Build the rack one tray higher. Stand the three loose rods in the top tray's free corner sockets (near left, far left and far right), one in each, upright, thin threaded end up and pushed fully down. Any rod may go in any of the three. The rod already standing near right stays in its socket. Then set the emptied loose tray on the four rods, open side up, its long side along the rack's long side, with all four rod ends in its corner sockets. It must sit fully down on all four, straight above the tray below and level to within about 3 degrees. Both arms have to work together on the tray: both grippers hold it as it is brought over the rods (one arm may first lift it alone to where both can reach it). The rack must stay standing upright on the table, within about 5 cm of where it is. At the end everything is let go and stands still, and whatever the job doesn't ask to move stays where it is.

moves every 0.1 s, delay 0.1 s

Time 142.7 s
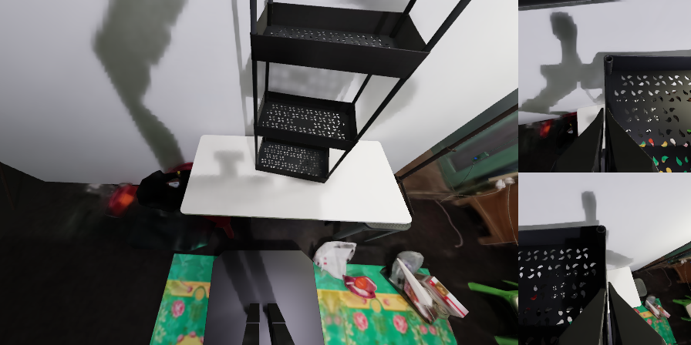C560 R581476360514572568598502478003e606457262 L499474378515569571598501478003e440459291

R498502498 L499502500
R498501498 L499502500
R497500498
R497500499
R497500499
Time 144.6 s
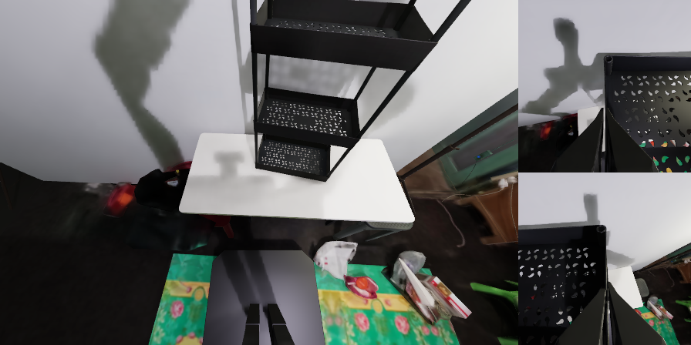C560 R585477357513572568598503478003e612458258 L504473375515567573598502478003e444459288

R499507500e497508499 L500514501e503512501
R501510501e498510500 L499514502e502512501
R500509500e497509499 L500515501e502512501
R499509500e496508499 L501515501e503512501
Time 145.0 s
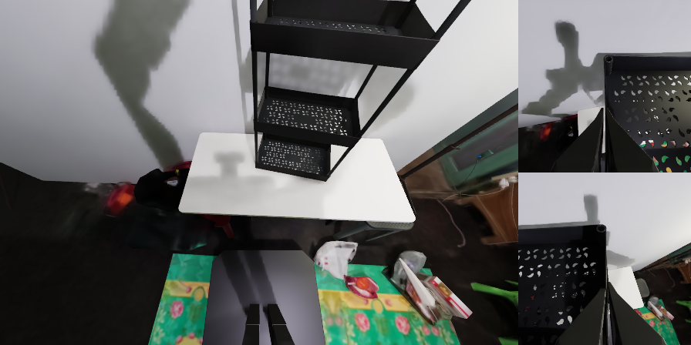C560 R585477357513572569598503479003e612458258 L504472374515567573597502478003e444459287

R501512500e497509500 L499516502e502513501
R501511500e497509499 L500517502e503513502
R500500500500500500497 L500500500500500500498
R500500500 L500500500
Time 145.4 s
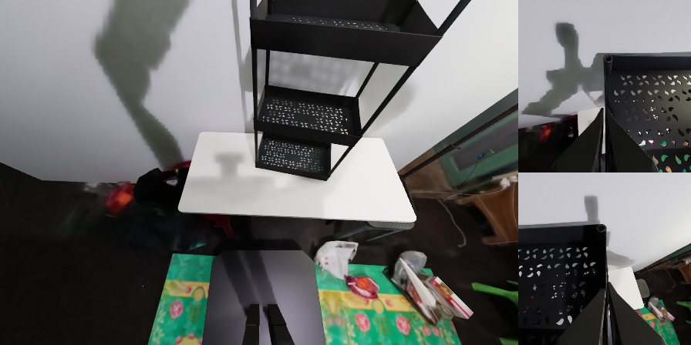C560 R580472358513571569598503478003e607454259 L499468376516566573597503477003e438454289

hold
hold
hold
R500494500e499493500 L500494501e501494500
R501487500e499487500 L499487501e501488500
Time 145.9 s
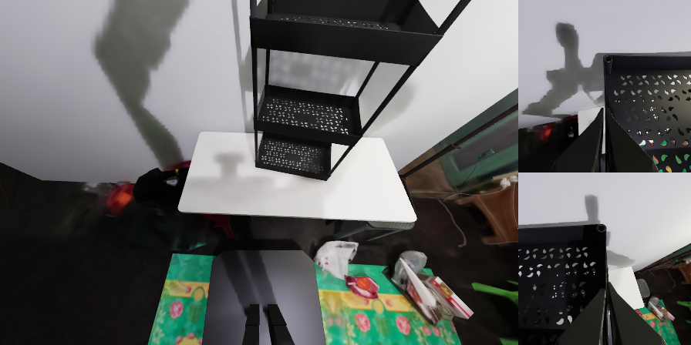C560 R580472358512572568598504479003e607454259 L499467376516567572597503476003e439454289

R501481501e500480500 L500484501e500482501
R501476501e500474500 L500476501e499475501
R500472501e500469500 L500471500e499470501
R501474500e500472500 L499473501e499472501
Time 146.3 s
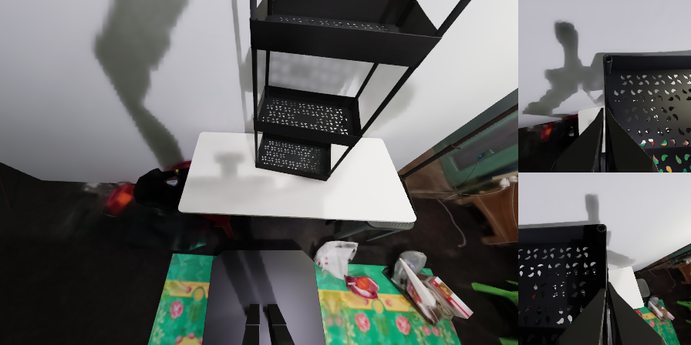C560 R580470358512572569598504479003e607453259 L499466376516567572597503477003e439453289

R501477500e500475500 L499476501e499475501
R501480500e500478500 L499479501e499478501
R500483501e500481500 L499482501e499481501
R500486501e499484501 L500485501e500484501
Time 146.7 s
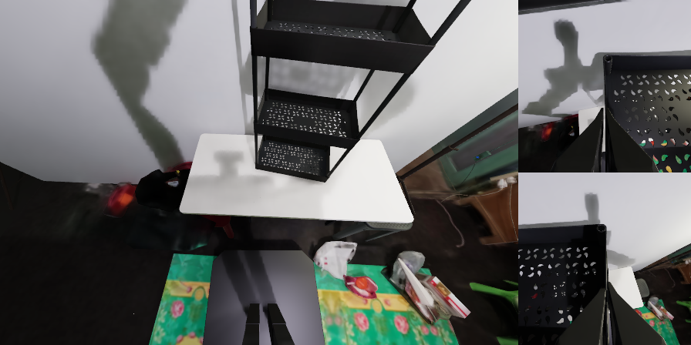C560 R580475360512572569598504479003e608457261 L499470377515567573597503477003e440458290

R500489501e499487501 L500488501e500487501
R500492501e499489500 L499491501e499490501
R501495500 L500494501
R501496500 L501497500
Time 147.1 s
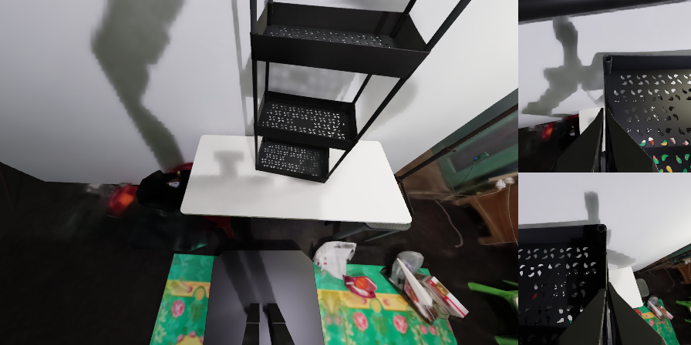C560 R580475360512572568598504479003e608458261 L499471377515567572597503477003e440458290

R501496500 L501497500
R500496500 L501497500
R500496500 L501497500
R500496501 L500497500
R500497501 L500497500
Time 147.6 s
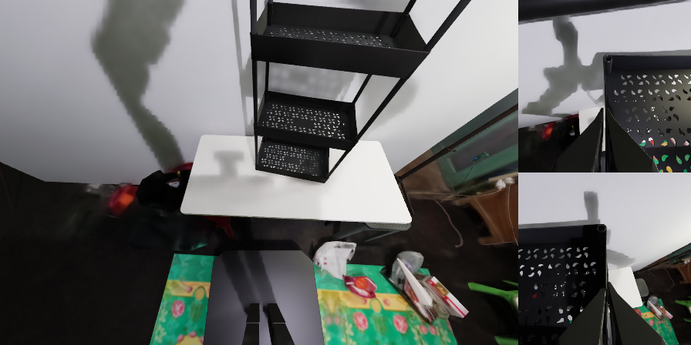C560 R580475360512572568598503479003e607457261 L499471377515567572597503477003e440458290

R501497500 L501497500
R501498500 L501497499
L501498499
hold
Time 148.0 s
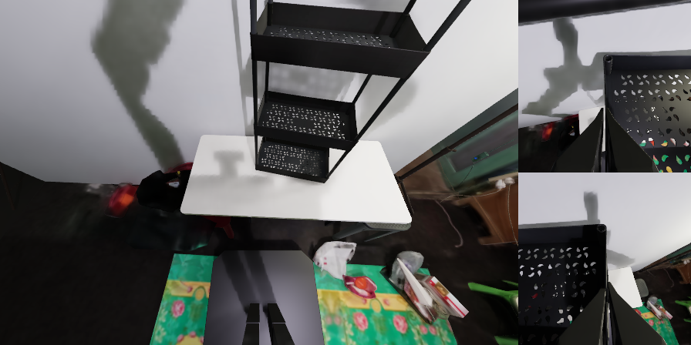C560 R580474360512572569598503479003e607457261 L499471377515567573597503477003e440458290

hold
L500500500
R500500500499501500497 L500501500499500499498
R500501500498501500497 L499502501
R499501500498500499497 L499504501498500499498
R500501500497500499497 L500505501
R500502500 L499505502497500499498
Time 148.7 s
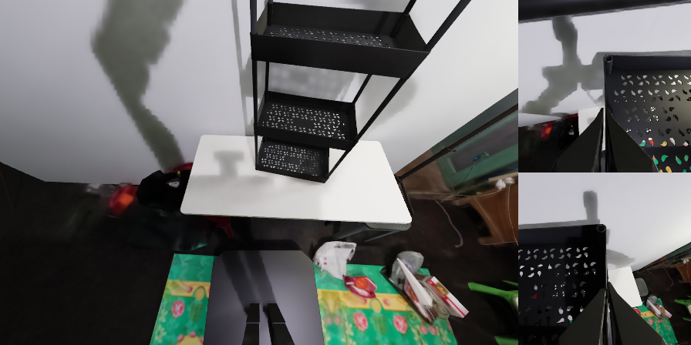C560 R580474360513573567598503479003e607457261 L499471377515568572597501478003e440458290

R500502500 L500505502
R500503500 L501505502
R500504500 L501506501
R500505500 L501507501
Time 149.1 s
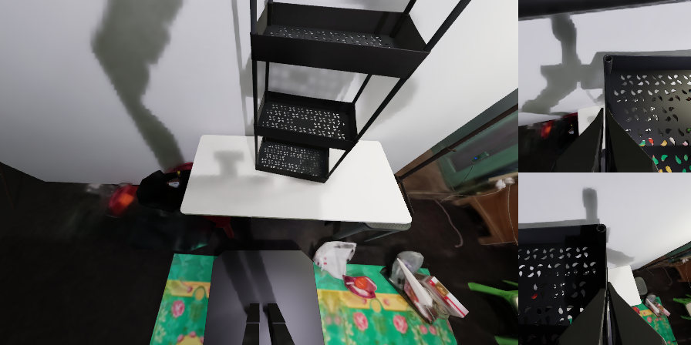C560 R580475360513573567598502479003e606456261 L499471377516569571597501478003e440458290

R500505500 L501507502
R500506500 L500507502
R500506500 L499507502
R500506500 L500508502
R500506500 L500508502
R500506500 L500508502
R500504500 L499507502
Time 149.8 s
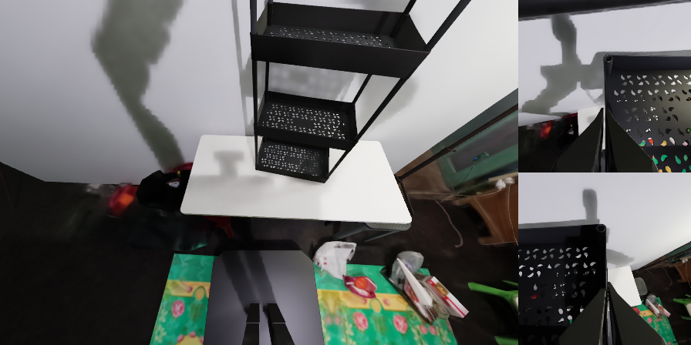C560 R580475360513573567598502478003e606456261 L499472378516569571597501478003e440458290

L499505501
L499502501
hold
hold
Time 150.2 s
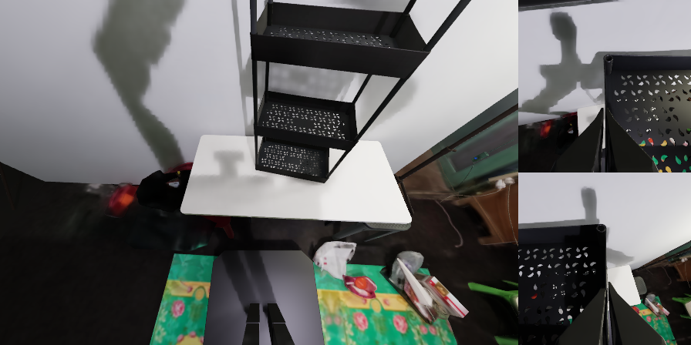C560 R580476360513574566598502478003e606457262 L499473378516569570597501478003e440459291

hold
R500503500e500502500 L499502500e499502500
R500506500e500505500 L499505500e499505500
R499507500e499507500 L500508500e500508500
R500506499e499509499 L501508500e501510499
R500509500e499512499 L499507500e501512498
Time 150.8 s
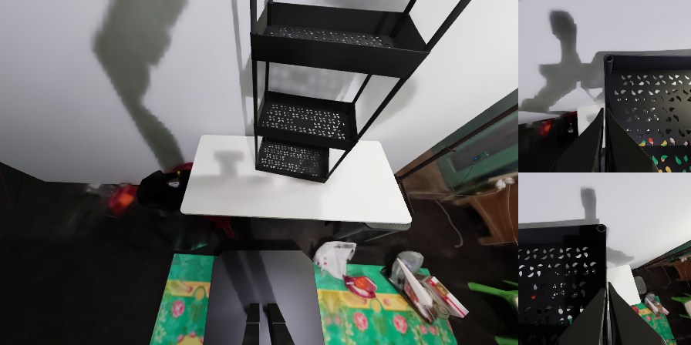C560 R580478360514574566598501478003e606457262 L499476378515570570598501478003e439460291

R501511500e500515499 L499510500e501514498
R502512500e500516499 L499510501e501515498
R502512500e500516499 L499510501e501515498
R501513500e500516499 L499511500e501515498
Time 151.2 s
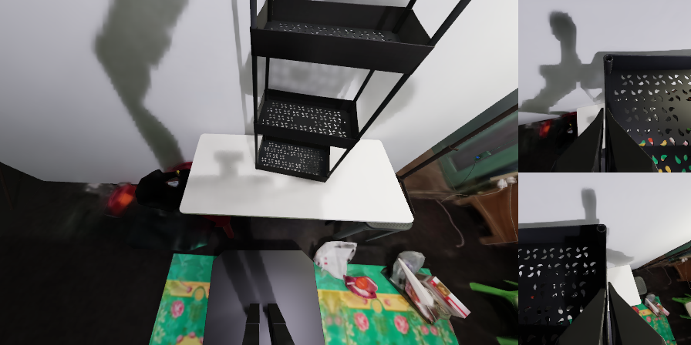C560 R580478360514573566598501478003e606457262 L499475378516569570597500477003e439460291

R501513500e500514500 L499511500e501513499
R500500500 L500500500
R500500500500500500497 L500500500500500500498
L498498502
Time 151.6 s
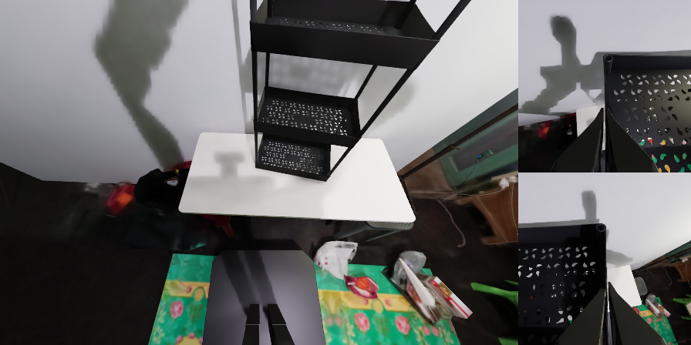C560 R585476357514573567598502478003e611456258 L504472375517569571597500477003e444459288

R501502500 L498499502
L498499501
R500494500e500495500 L498493501e500494500
R500487500e500488500 L498486502e501487500
R501482501e501482501 L499480501e500480500
R501477501e501476501 L499474501e500475500
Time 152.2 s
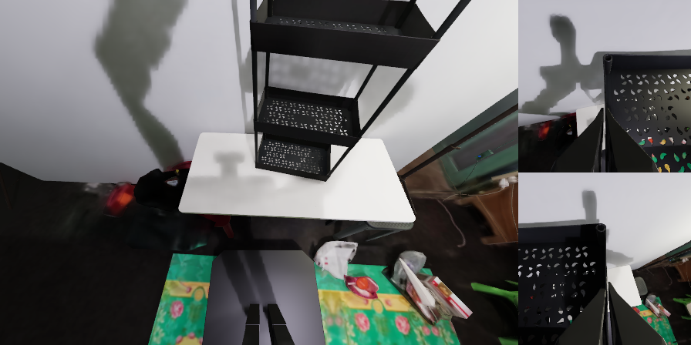C560 R585476357514573567598502478003e611456258 L504472375517569570597500476003e444458288

R500475500e500476500 L499474501e500475500
R501477500e500478500 L499475501e500477500
R500480500e500481500 L499478501e500480499
R500483501e500484501 L498481501e500483499
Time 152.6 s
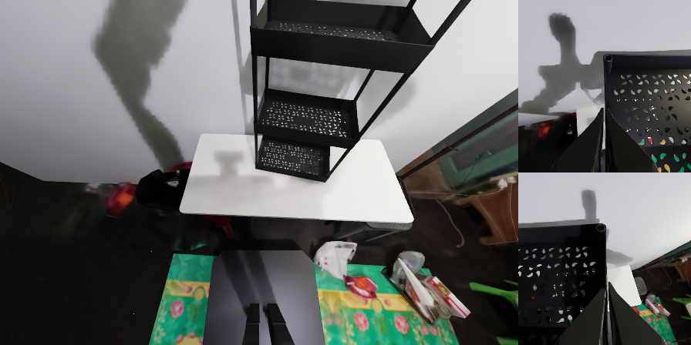C560 R585475357514573567598502478003e611456258 L504472375517569570597500477003e444458288

R500486501e500487501 L499484501e500486499
R500489501e500490500 L499487501e500489499
R502493501 L499489501
R501494501 L499491500
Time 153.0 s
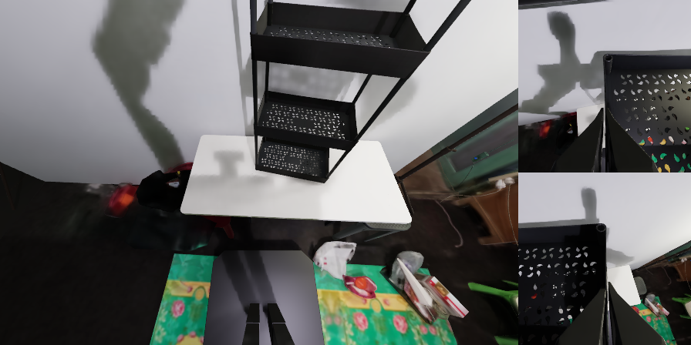C560 R580476360514574566598502478003e606457262 L499473378517570570597500477003e440459291

R501495501 L499491500
R501495501 L499491500
R501495501 L499491500
R501496500 L499493500
R502496500 L500493500
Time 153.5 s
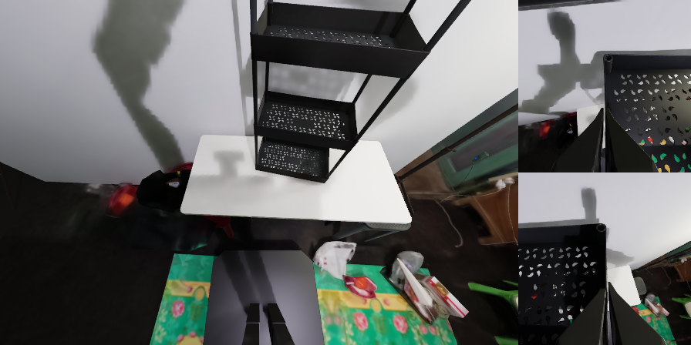C560 R580476360514573567598501478003e606456262 L499473378516569570597500477003e440459291

R501497500 L500494499
R501497500 L500494499
L500496499
L500497500
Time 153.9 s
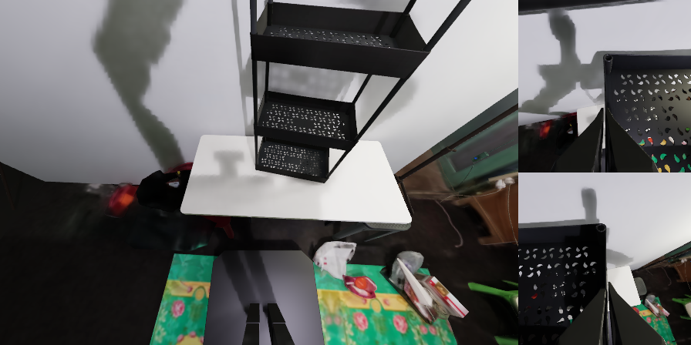C560 R580475360514573567598502479003e606456262 L499472378516569570597500477003e440459291

L500497500
L499497500
L500497500
L500498500
L500498500
L500498500
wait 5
R500500499 L500499500
R500501499499500500497 L499500500499500500498
R500501499498500500497 L499501500
R500501499 L499502501498500500498
R500501499498501500497 L500503501
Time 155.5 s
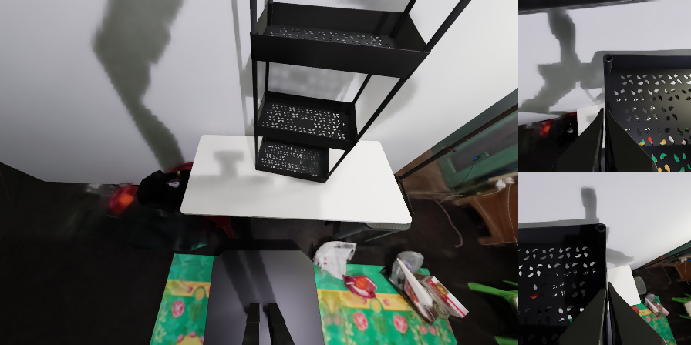C560 R580475360513574566598502478003e606456262 L499472378516570570597500477003e440459290

R500502499 L500503501498500500498
L500503501
R500502499 L500504501
R501503500 L500504501
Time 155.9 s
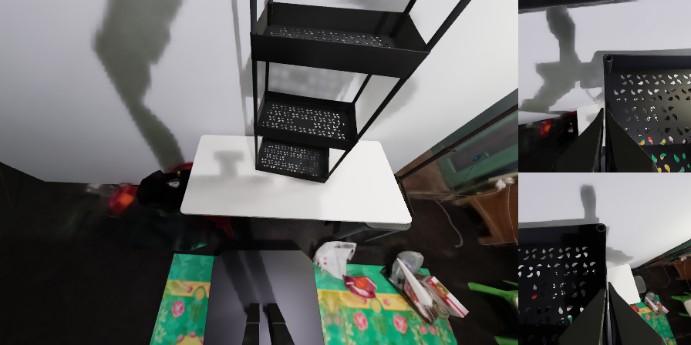C560 R580475360514575565597502478003e605456262 L499472378516570569597500477003e441459290

R500504499 L500505500
R500504499 L500505500
R500504499 L500505500
R499503500 L501506500
R499503500 L500506500
R500503500 L500505500
R500503500 L500504501
R499502500 L500502501
L500502501
L500502501
hold
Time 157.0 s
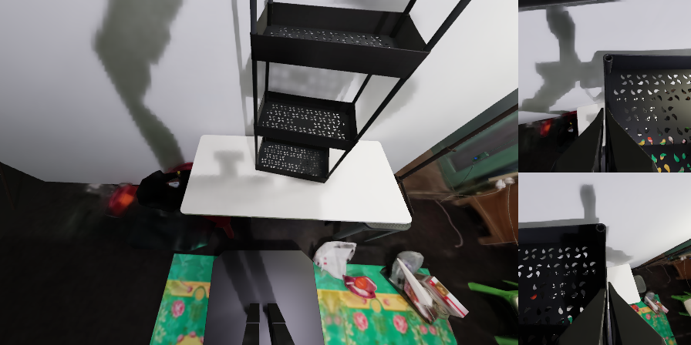C560 R580476360514575565597501477003e605456262 L499473378516571569597500477003e441459291

hold
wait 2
R500502499e500502500 L500503500e499503501
R500505499e500505500 L499506500e499506500
R499506500e499507500 L499508500e499508500
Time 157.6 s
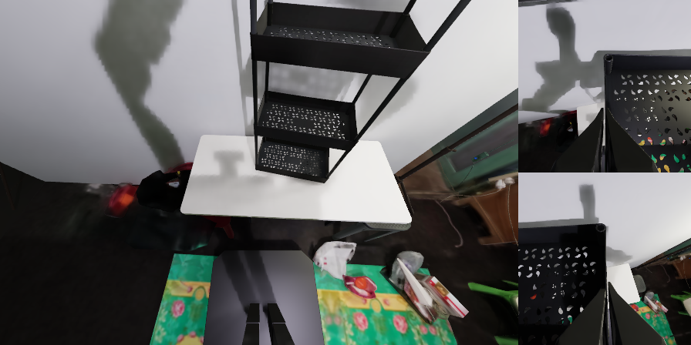C560 R580477360515575565597501477003e605456262 L499475378516571569597500477003e441459291

R500506500e499510499 L499507500e500510499
R500509500e499513499 L499508500e501512498
R501512501e500516500 L500511500e501514498
R501513501e500516500 L500511500e501515498
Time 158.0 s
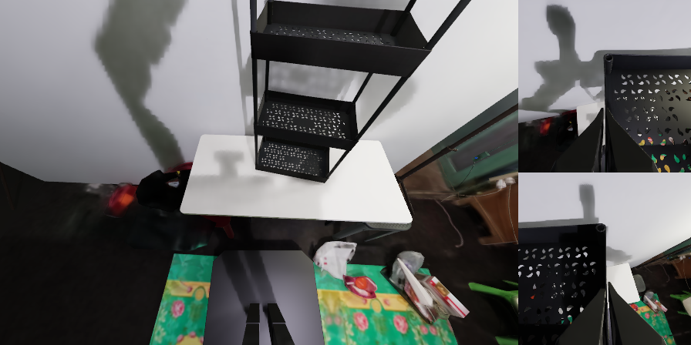C560 R580478360514575564597501477003e605457262 L499476378516572568597500477003e440460291

R501513501e500516500 L500511500e500515498
R501513500e500516500 L500511500e500515498
R501511500e500514500 L500509500e500512498
R500509501e500512500 L500507500e501510498
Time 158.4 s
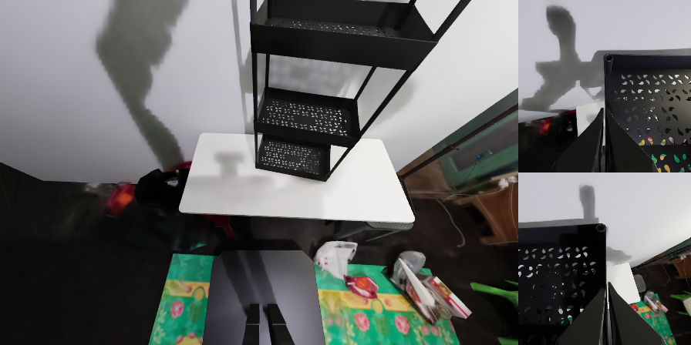C560 R585478357515575564597501477003e610456259 L504475375516571568597500477003e444460288

R499505500e499510499 L500505500e501509498
R500504500e499509499 L499504500e501508498
R499504500e499508499 L500504499e501508498
R500503500e499508499 L500503499e501507498
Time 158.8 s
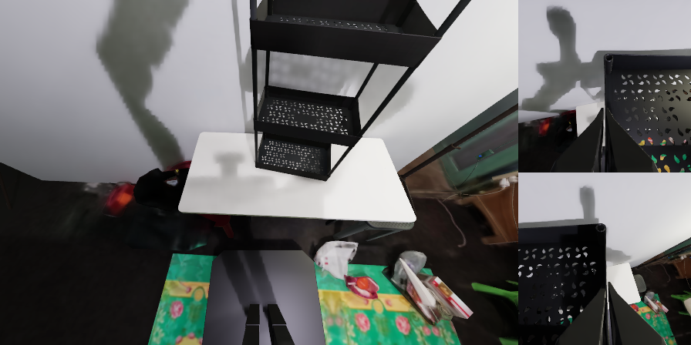C560 R580474358515575564597500477003e605452260 L499472377516572568597500477003e439456290

R500504500e499509499 L499503500e501508498
R499504500e499509499 L500503499e501507498
R500503500e498508499 L500502500e501507497
R500504501e499509499 L499503500e501508498
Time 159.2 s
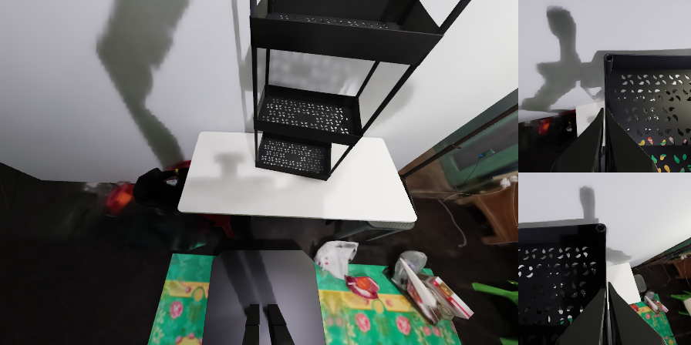C560 R580474358515575564597500477003e605452260 L499472377516572568597500477003e439456290

R499503500e499509499 L501503499e501507497
R500502500e499508499 L500502500e501507497
R500504501e499509499 L499502500e501508498
R499504500e498509499 L501503499e501507497
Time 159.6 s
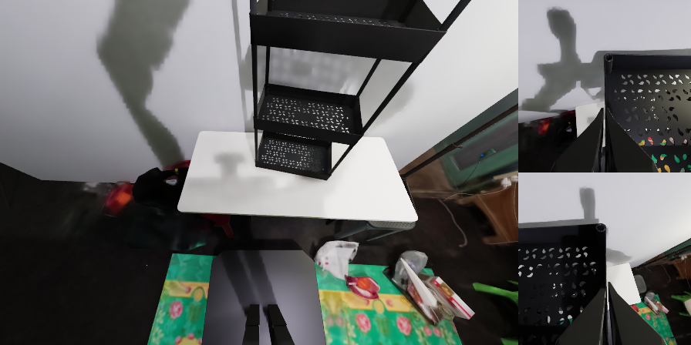C560 R580474358515575565597500477003e605452260 L499472377516571568597500477003e439456290

R500504499e498508499 L500503500e502507497
R500505500e499510499 L500504499e501508498
R499506500e499509500 L501504499e502508498
R500500500 L500500500
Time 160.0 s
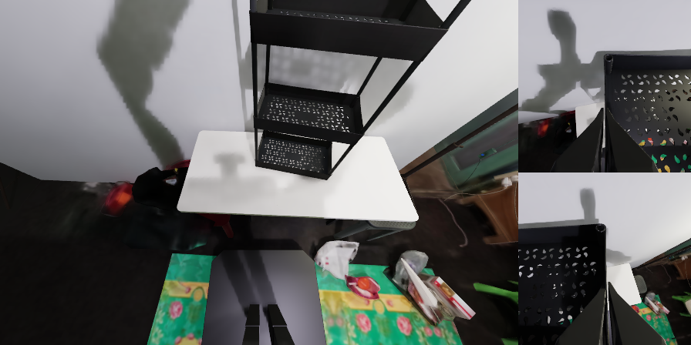C560 R583473358515574565597501477003e608452260 L502471377516571569597500477003e442455290

hold
hold
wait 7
R500501500500500500521 L501500500500500500522
R500501500500500500521 L501500500500500500522
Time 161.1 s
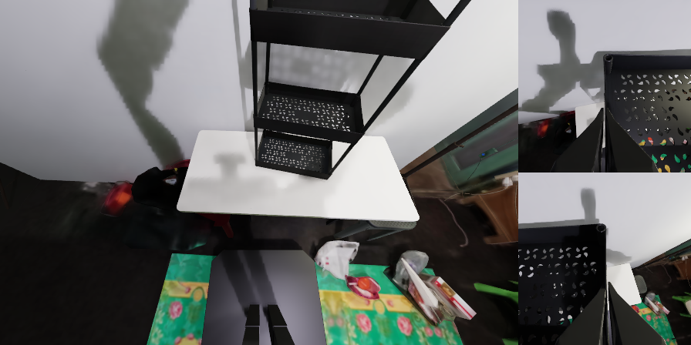C560 R583472358514575565597501478007e608451260 L502470377517571568597499477007e442455290

R500502500500500499516 L501500500500501500516
R499502500
R499502500
R499502500
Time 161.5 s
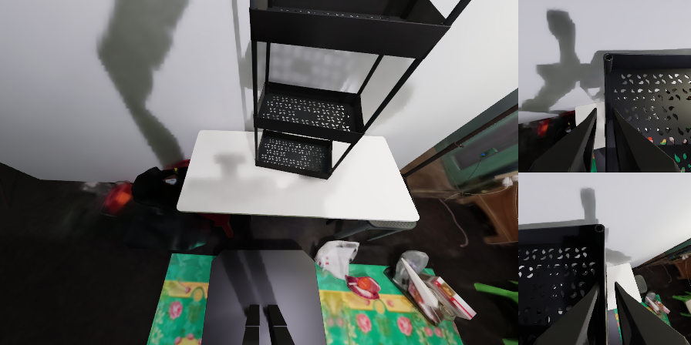C560 R583471358514575565597501477022e608451260 L501470377517571568597499477023e442455290

R499502500
R500501500500500500509 L501499499500500500509
R500500500500500500509 L501499499500500500509
R499490496500500500507 L500489496500500500508
R499481493 L500480493
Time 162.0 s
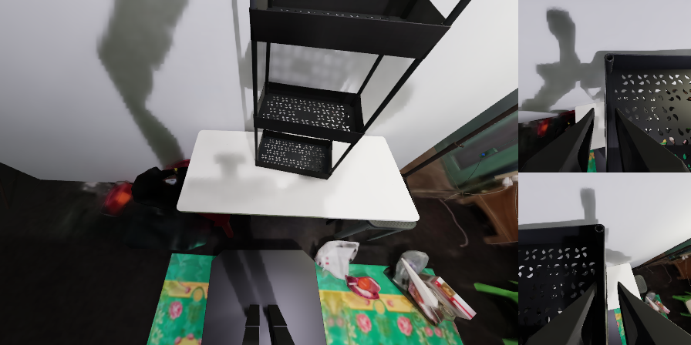C560 R583472358514576564597501477031e607450259 L501470376517572567597499477032e443454289

R497463485 L497463483
R494451476 L495449472503500500500
R493448471503501499500 L492445466504500500500
R494453470e482478469 L490450465503499499500
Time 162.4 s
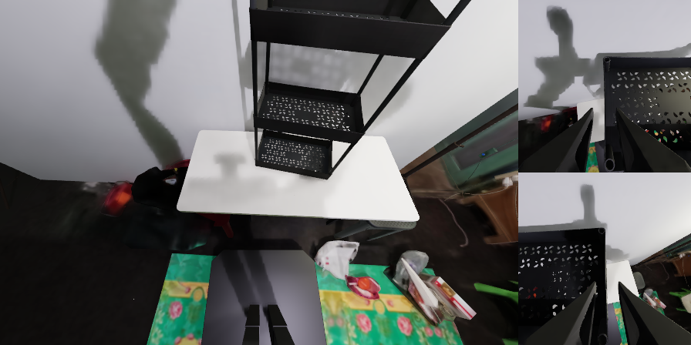C560 R581456349514576564597501478032e604445253 L500455368516573567597500477033e443449283

R496468478e484483474 L491466474
R498477484 L491476483
R500491493 L494489491e498492486
L496493495e499494489
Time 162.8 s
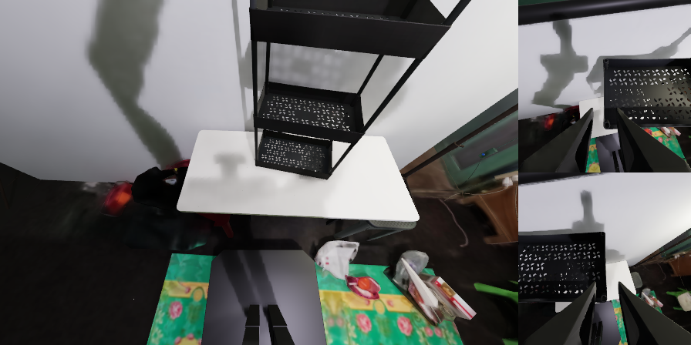C560 R580446342515574565597500477032e600440246 L500447360519573566597497475033e443444277

L492492498503498501500
L495495499
L495496499
L497497498
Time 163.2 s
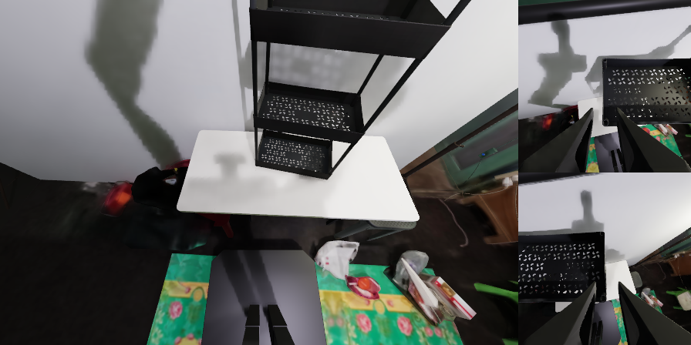C560 R580446342515575565597501477032e600440246 L498446360517572567597499477033e443443275

L498497499
hold
hold
hold
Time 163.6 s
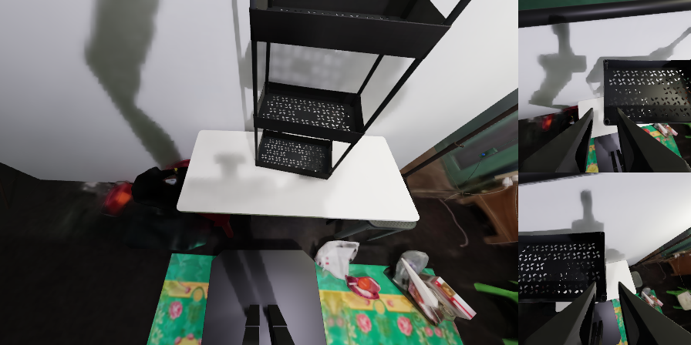C560 R580446342515575565597501477032e600440246 L498445360517571568597499477033e442442275

hold
hold
hold
hold
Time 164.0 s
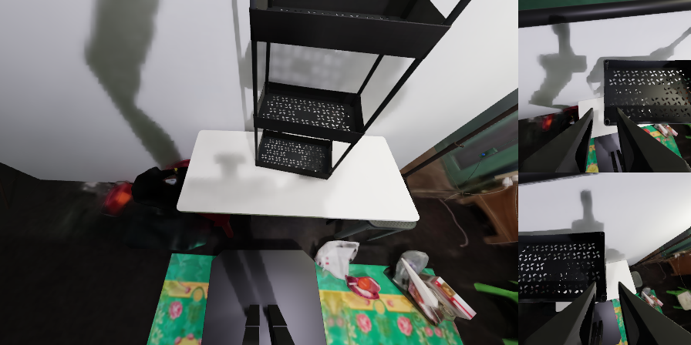C560 R580446342515575565597501477032e599440246 L498445360517571568597499477033e442442275

hold
hold
hold
hold
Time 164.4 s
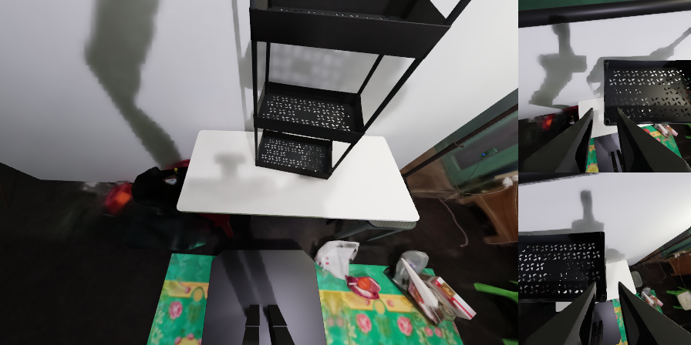C560 R580446342515575565597501477032e599440246 L498445360517571568597499477033e442442275

hold
hold
hold
